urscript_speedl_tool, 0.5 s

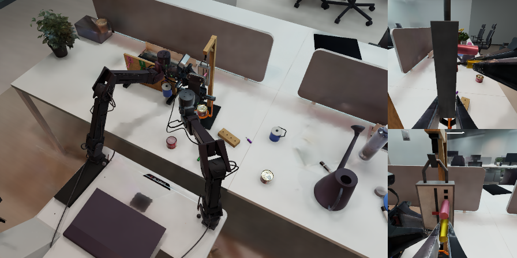R 38 872 915, 38 2 92, 92 -1 -38, 11. L 24 908 969, 92 1 -38, -38 -2 -92, 18. Camera 1189, 0 80 60, 100 0 0

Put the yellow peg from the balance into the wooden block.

speedl(in_tool([0.000, 0.000, -0.042, -0.01, 0.01, 0.00]), a=5) # right
rq_move(255) # right
speedl(in_tool([0.000, 0.003, 0.001, -0.02, 0.00, 0.00]), a=5) # left
rq_move(255) # left
